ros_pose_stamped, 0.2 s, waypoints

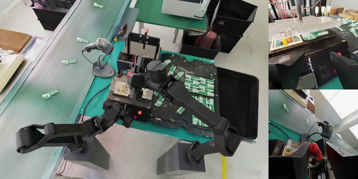R 280 60 337, 52 76 -39, 71 -14 69, 29. L 216 74 107, 77 -52 -38, -56 -83 0, 51. Camera -142 12 942, 50 2 -87, 8 -100 2
right_pose: {position: {x: 0.2804, y: 0.0596, z: 0.3372}, orientation: {x: -0.513, y: -0.656, z: -0.553, w: 0.033}}
right_gripper: {position: 0.0287}
left_pose: {position: {x: 0.2161, y: 0.0744, z: 0.1069}, orientation: {x: 0.795, y: -0.243, z: 0.532, w: 0.162}}
left_gripper: {position: 0.0506}

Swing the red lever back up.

right_pose: {position: {x: 0.2911, y: 0.0559, z: 0.3547}, orientation: {x: -0.564, y: -0.609, z: -0.551, w: 0.079}}
right_gripper: {position: 0.0271}
left_pose: {position: {x: 0.2161, y: 0.0742, z: 0.1069}, orientation: {x: 0.795, y: -0.244, z: 0.532, w: 0.162}}
left_gripper: {position: 0.0504}
